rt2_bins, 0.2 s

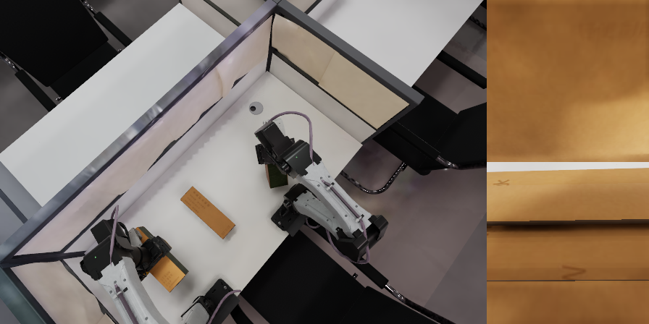R 177 -295 175, 32 -28 -90, -59 -81 4, 66. L 216 201 160, -20 0 -98, -1 -100 1, 66. Camera 75 -30 1009, 17 -19 -97, -74 -67 0

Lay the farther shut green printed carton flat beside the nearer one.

0 135 146 125 137 143 144 85 128 128 128 128 128 128 84
